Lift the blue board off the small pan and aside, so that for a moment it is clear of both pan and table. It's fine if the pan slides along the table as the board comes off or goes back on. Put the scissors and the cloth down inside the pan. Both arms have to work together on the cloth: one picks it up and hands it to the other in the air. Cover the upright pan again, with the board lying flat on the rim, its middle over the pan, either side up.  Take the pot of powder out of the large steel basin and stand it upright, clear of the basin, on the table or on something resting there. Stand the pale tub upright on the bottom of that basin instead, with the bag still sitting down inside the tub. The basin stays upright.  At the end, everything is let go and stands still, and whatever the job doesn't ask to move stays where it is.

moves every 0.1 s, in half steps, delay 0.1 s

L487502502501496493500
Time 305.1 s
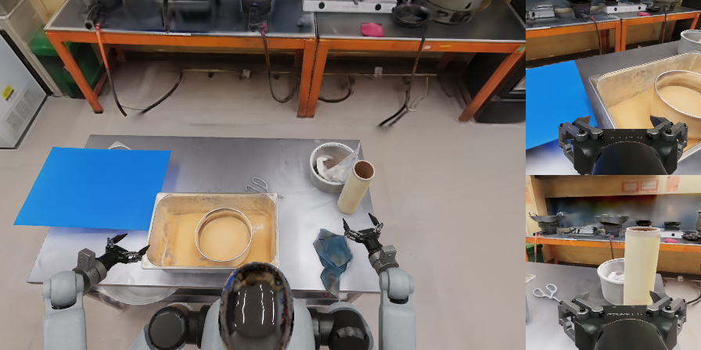C557 R586768381480529594598499521102e595775227 L384767357536558573590498457102e383736216

L478504504501494487500
L452508508502486474493e490476502
L435510511504482463493e485468505
L406524511502474453488
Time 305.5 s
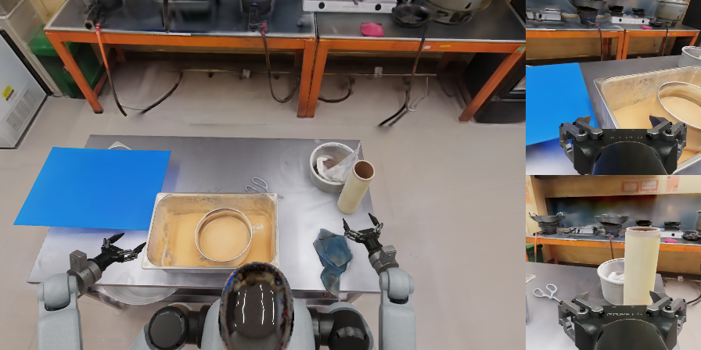C557 R586768381480529594598499521102e595775227 L377768358540549577592483464097e381735217

L392524515502470445491
L385522517502468442487e472498531
L382522517503468440491e468488533
L380532513500468443488
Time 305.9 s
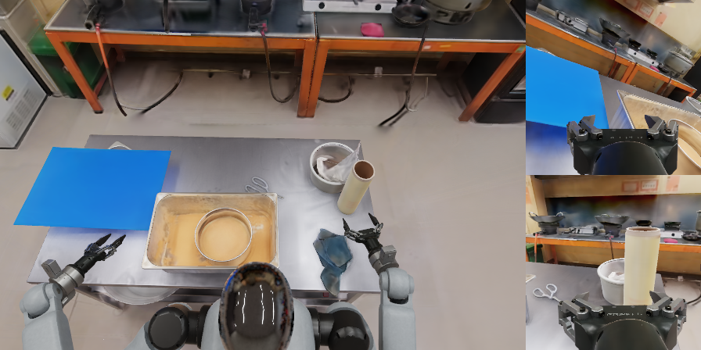C557 R586768381480529594598499521102e595775227 L354772362539527588579441483081e376736223

L383530512502468442492
L386524515504468442488e471506541
L386526515503468443491e467494545
L386532512500470443487
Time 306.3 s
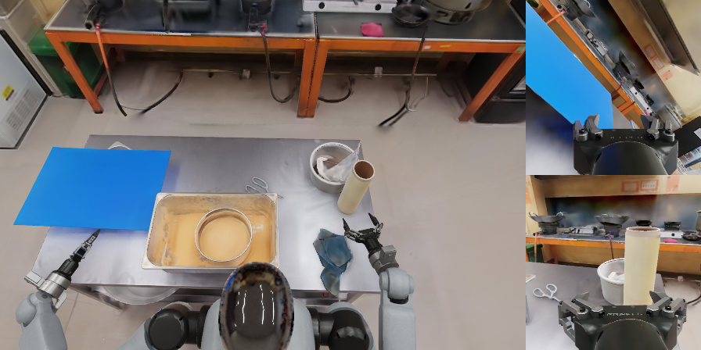C557 R586768381480529594598499521102e595775227 L332775366526509596548413495067e371739231

L386530512502470442491
L396530513502472448489e475504545
L409530514502474453493e463468553
L430556517500482465492
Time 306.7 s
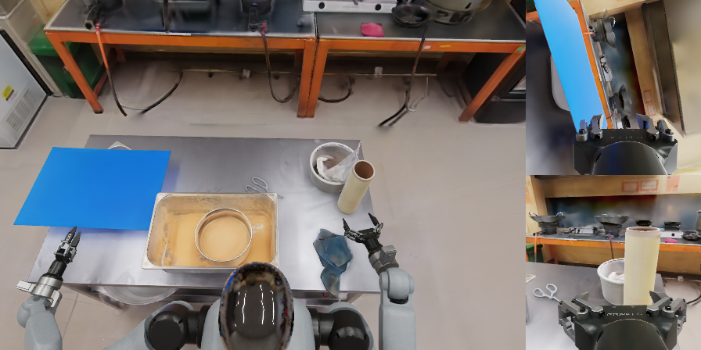C557 R586768381480529594598499521102e595775227 L314778369510498599515401497055e366740240

L447578517497486473495
L460588520498490482500e481522572
L477598525498494490500e485536581
L485582519
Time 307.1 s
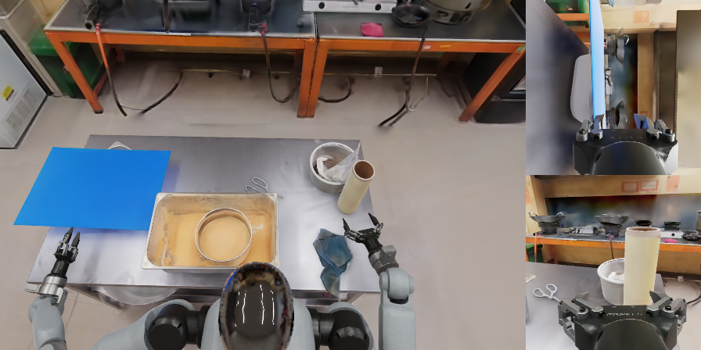C557 R586768381480529594598499521102e595775227 L307796374503497600500400497051e362742253

L491564510
L493530505
L496514499
hold
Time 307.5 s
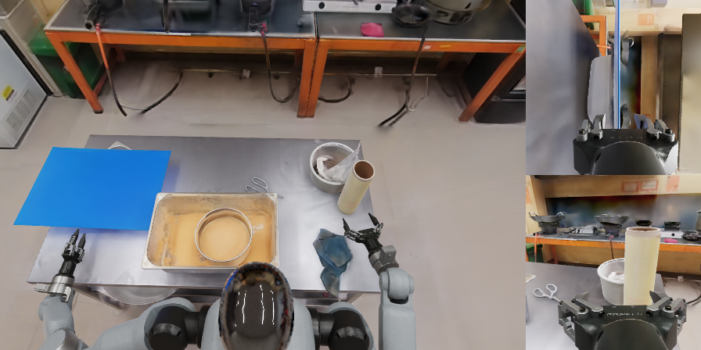C557 R586768381480529594598499521102e595775227 L306804376502498600500400498051e362748260

hold
hold
L502504513
L504506528
L505506548
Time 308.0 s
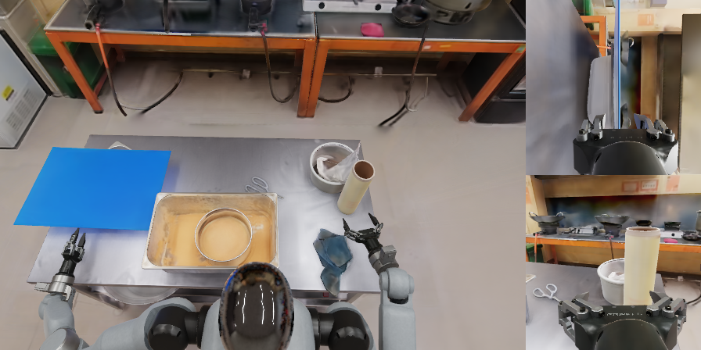C557 R586768381480529594598499521102e595775227 L307804379502498600500400498051e362749262

L503504557
L500500562e500514541
L499502561e501514544
L497500551
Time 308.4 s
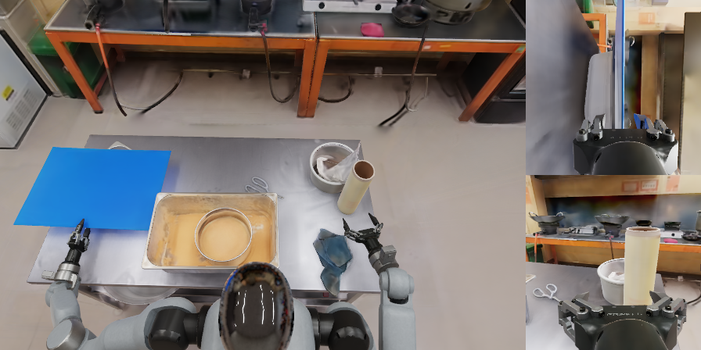C557 R586768381480529594598499521102e595775227 L307805391502498600500400498051e363753269

L496498540
L497500521499498501460
L497498506499498501460
L500500500500500500460
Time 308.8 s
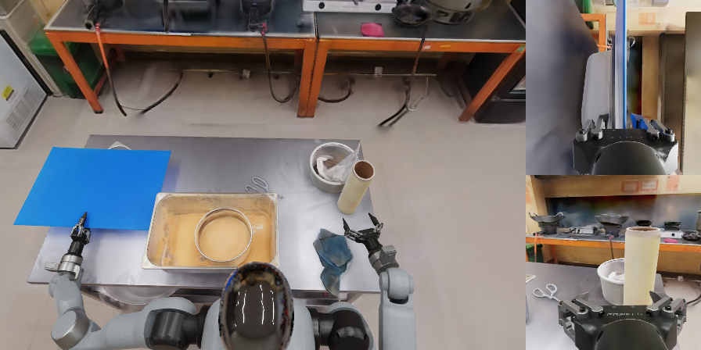C557 R586768381480529594598499521102e595775227 L307805396501499600501400499021e363754274

L501498501500502500479e503506500
L499498501500500500494
L499496501500500500495
L499498501501500501495
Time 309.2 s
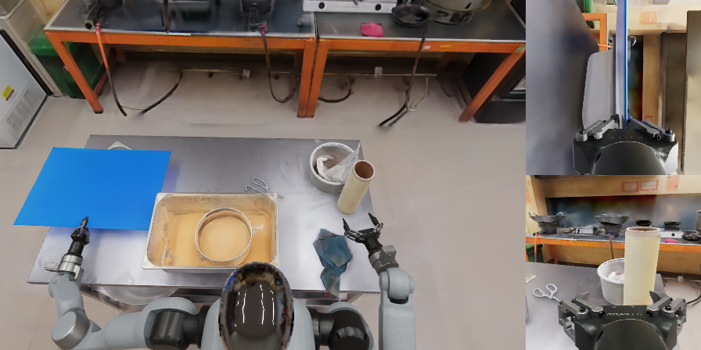C557 R586768381480529594598499521102e595775227 L307805396502499600500400499006e363754273

L499498501501500501495
hold
hold
hold
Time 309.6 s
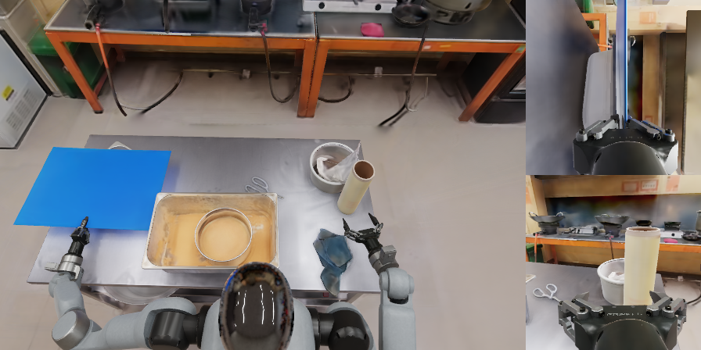C557 R586768381480529594598499521102e595775227 L307805396502499600501400499006e363754273

hold
L494482497
L490468496
L484436496
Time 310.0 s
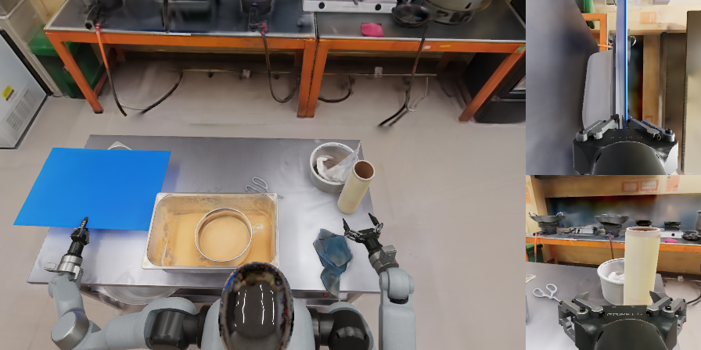C557 R586768381480529594598499521102e595775227 L306804395502500600501400500006e362751272

L480410498
L487380505506500500494
L499360510510502498494
L512406516508504500492e493464475
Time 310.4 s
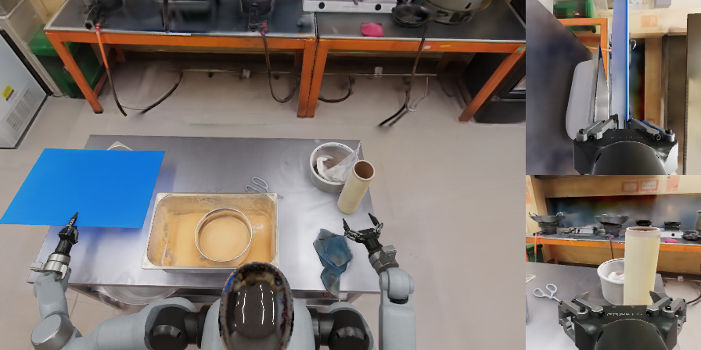C557 R586768381480529594598499521102e595775227 L302785394501502600502400502010e358739267

L515456516507504498490e506512481
L502480504507500495490
L493476505508498500490
L496470507508498500490
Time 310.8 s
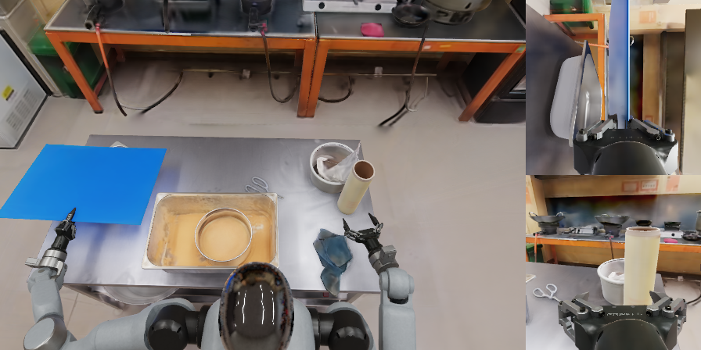C557 R586768381480529594598499521102e595775227 L304785394502502600501400502011e357736265

L497474506507498498490
L497480503506498500490
L500488503
L501494501
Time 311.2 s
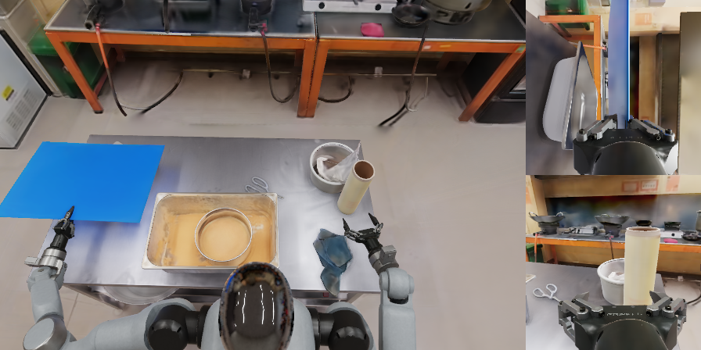C557 R586768381480529594598499521102e595775227 L304782395502499600501400499011e357735264

L501496501
L499480501
L500466500
L500444503e506502470
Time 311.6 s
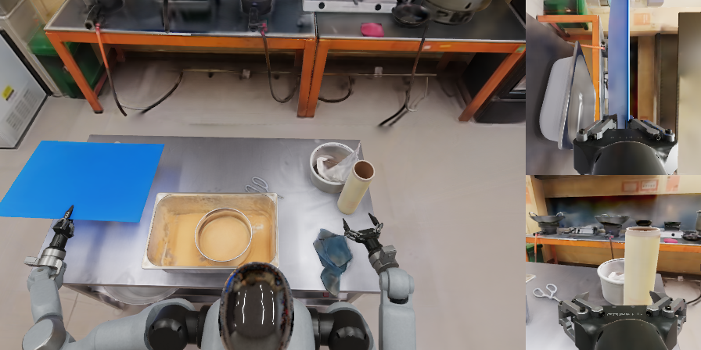C557 R586768381480529594598499521102e595775227 L303777394501499600501400499011e358735261

L504428504503502500490e510510463
L511416497
L518418492
L539438484
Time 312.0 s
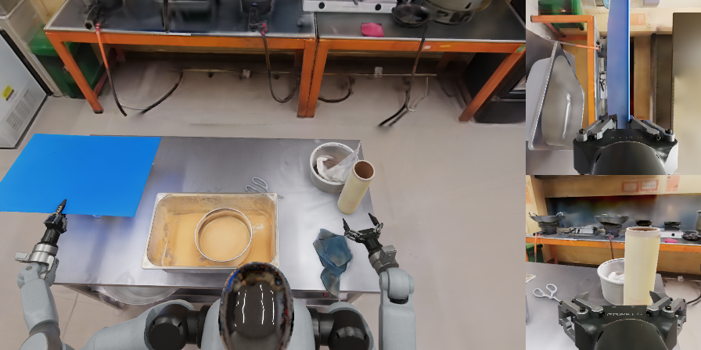C557 R586768381480529594598499521102e595775227 L305762393501498600501400498012e361736252

L553452478e527522435
L578474465e539530422
L596486457
L617494449
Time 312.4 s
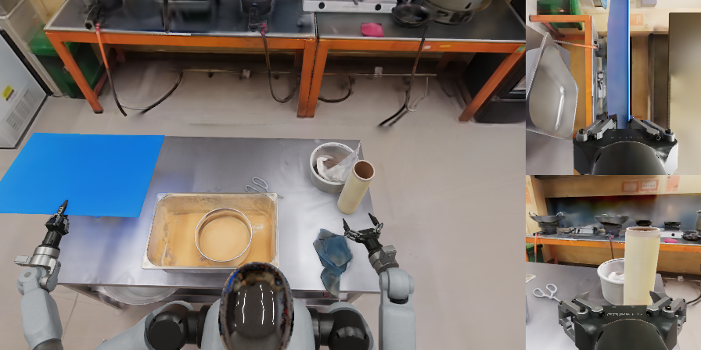C557 R586768381480529594598499521102e595775227 L316758386500497600501400497012e367739238

L631498446
L636498443
L635498441
L635498441
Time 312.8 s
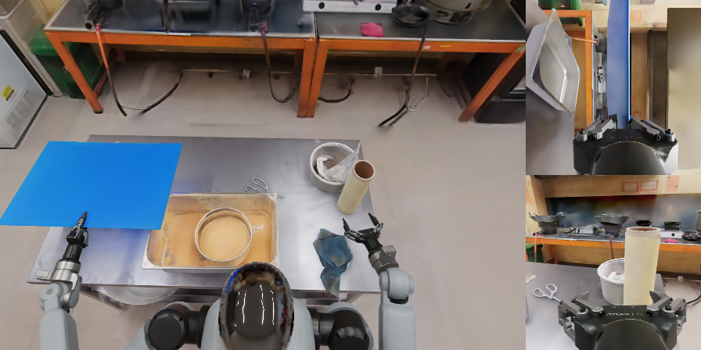C557 R586768381480529594598499521102e595775227 L340758374500497600501400497012e381740220

L635498441
L632500442
L635500441
L633500440e586458438
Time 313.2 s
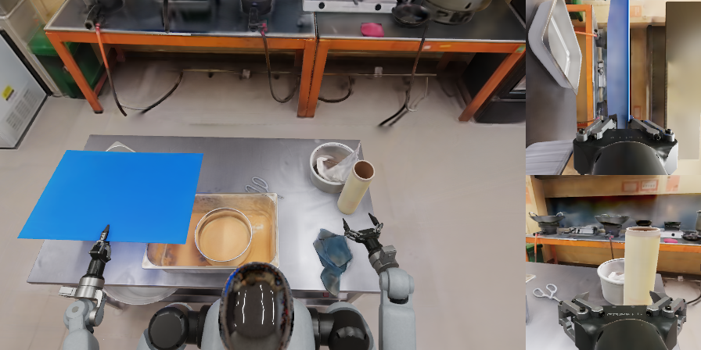C557 R586768381480529594598499521102e595775227 L367759359500498600501400498012e401735203

L633500440e585444445
L633500440501504499490
L633500440
L630498440e588416466
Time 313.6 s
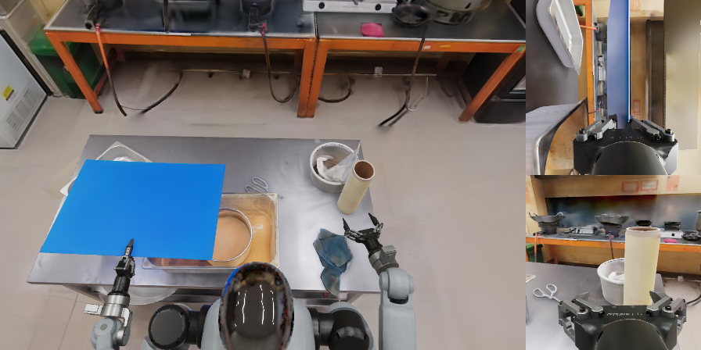C557 R586768381480529594598499521102e595775227 L389760347501497600502400497012e417726195

L630498440e577394478
L622500446
L610502451
L587514458500500497490e530436503
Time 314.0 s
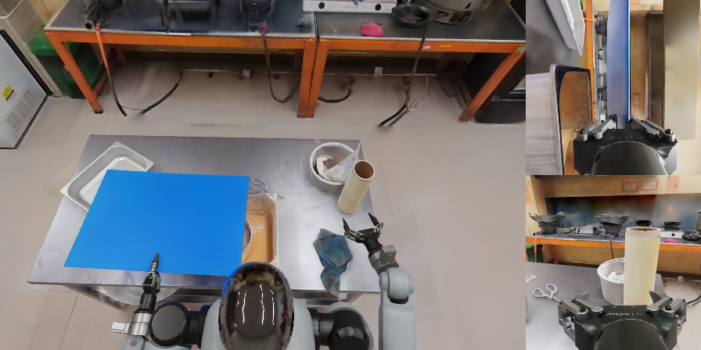C557 R586768381480529594598499521102e595775227 L412761335502497600502400497012e432712191

L574528467e492452506
L560556473
L548574477497502494490
L532574483e458536502
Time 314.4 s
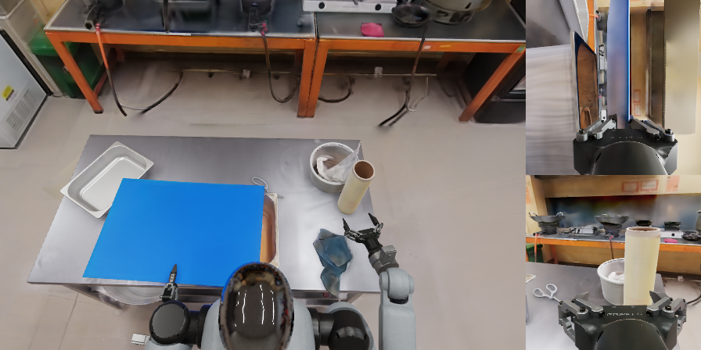C557 R586768381480529594598499521102e595775227 L424771329503498600501400498012e433708191

L528566487e444534505
L525548493
L520542493
L513530495497500500491e450508511
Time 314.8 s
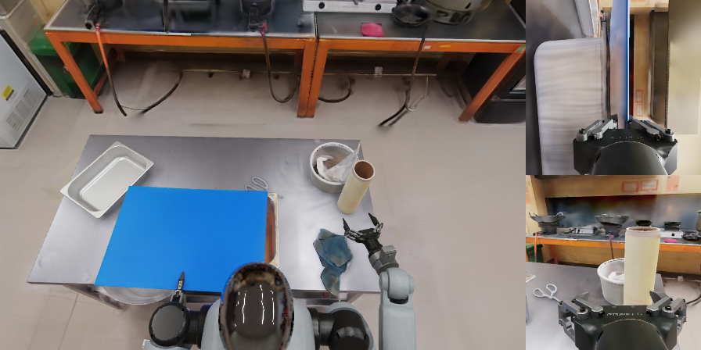C557 R586768381480529594598499521102e595775227 L426782327502497600501400497008e424715192

L513526498497500500492e433504514
L513516498497502500493
L513508498499502499493
L510502498
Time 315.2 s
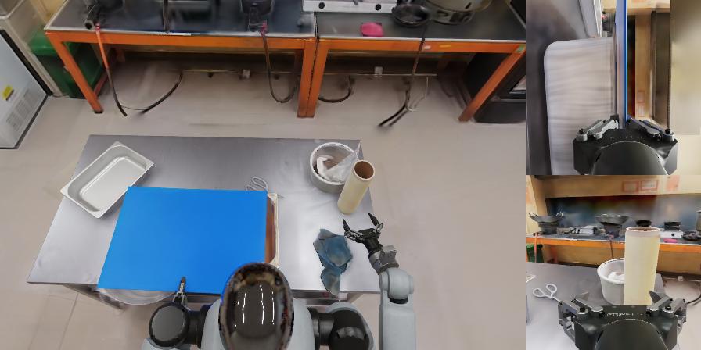C557 R586768381480529594598499521102e595775227 L427785327502498600501400498006e419717193

L510502498
L511502499
L511502499
L508500500
L506500500
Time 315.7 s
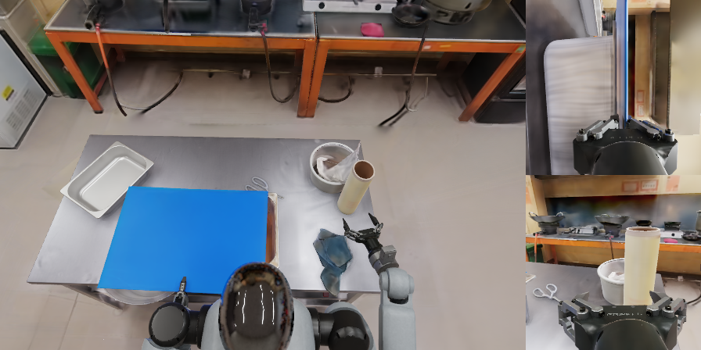C557 R586768381480529594598499521102e595775227 L427785327502498600501400498006e419717193

hold
hold
hold
hold
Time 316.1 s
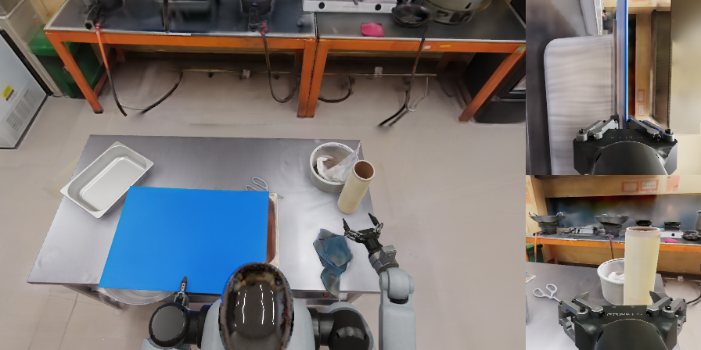C557 R586768381480529594598499521102e595774226 L428785327503498600501400498006e418717193

L500500500500500500534
L499500499500500500534
Re526470489 L498504496497500500527e455490513
Re533460487 L497514492496500502509e446488518
R500506497 L497510473497506500500
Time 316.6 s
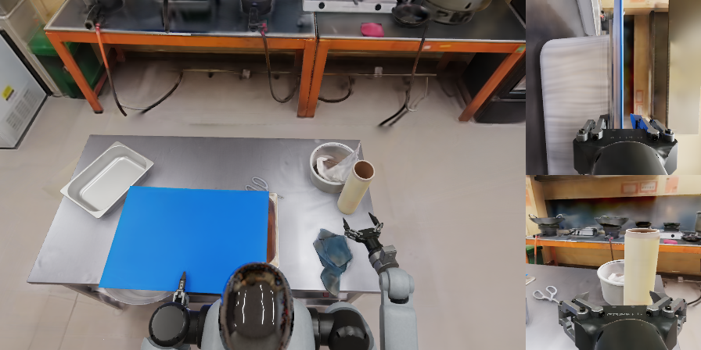C557 R586768381480529594598499521102e597772226 L428783327503497600501400497039e414714194

L489512452496508499500
Re528464490 L479518419494514500500
Re535456489 L473516396496520502500
R499506499500494494500 L467514400495520506500
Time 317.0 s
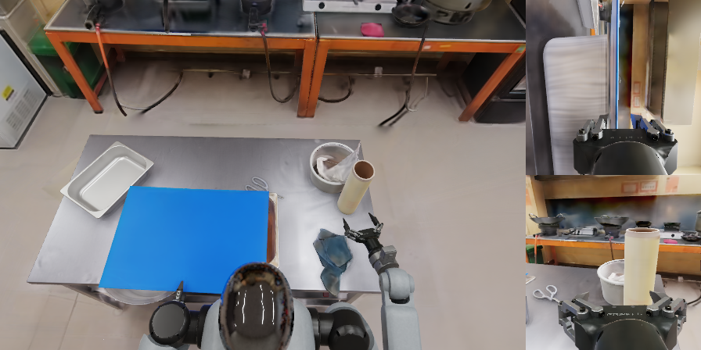C557 R586768381480529594598499521102e601767224 L426782313513496599499400496039e410705197

R497504497501488490500 L471504414496520507500
R497510494501476482500e554438500 L472474450502522513506e548468487
R495512493502466474500e564430507 L471450479505524521506e592486468
R498518490503462470500 L462424506513524528510
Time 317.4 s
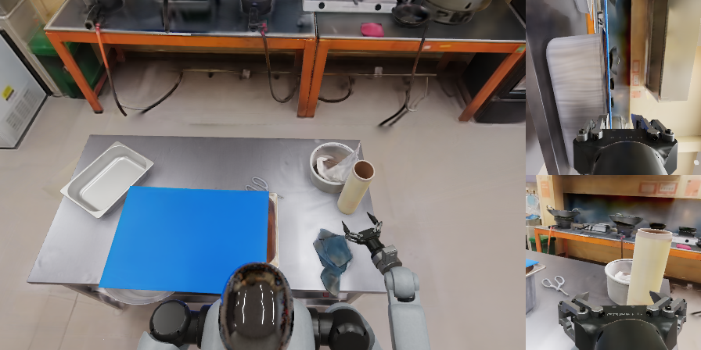C557 R585770379466532588590483541102e610758226 L420773303533494594509401491045e413698197

R498516490503458470500 L464410521514530532507
R497516492501458469500 L474426552516526536507e507524493
R497512494503458467500 L481448574516522539500
R493512493504456469500 L494470608517520540500
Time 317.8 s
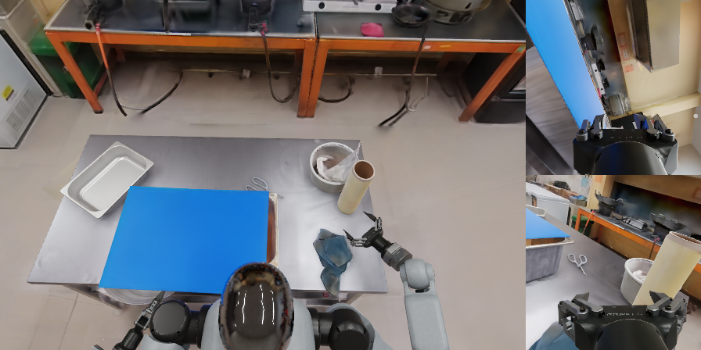C557 R584774376448541575566463566102e620749233 L416760315551496586531408477052e414705196

R493512493504456469500 L497486630519516544500e437612510
R491512492504456469500 L504488641520514546500e426632525
R490508493504456469500 L501488644520514546500
R488508495504456469495 L508492643519518544500
